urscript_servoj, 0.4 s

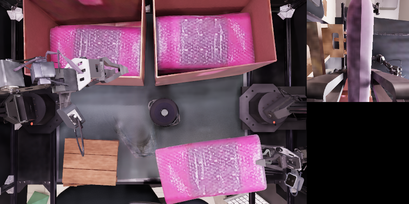R joints 126 0 65 -66 99 65, -185 -361 186, -17 99 -2, -2 1 100, 32. L joints 14 -21 4 -3 55 98, 92 82 413, 13 -76 -63, 1 -64 77, 53. Camera 8 -2 921, 2 0 -100, -1 -100 0
servoj([2.1992, -0.0025, 1.1357, -1.1565, 1.7293, 1.1406]) # right
rq_move(105) # right
servoj([0.2381, -0.3706, 0.0748, -0.0442, 0.9611, 1.7052]) # left
rq_move(3) # left

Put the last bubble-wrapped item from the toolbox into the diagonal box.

servoj([2.1973, -0.0278, 1.1165, -1.1787, 1.7672, 1.1045]) # right
rq_move(255) # right
servoj([0.2362, -0.3533, 0.0929, -0.0377, 0.9561, 1.7048]) # left
rq_move(0) # left
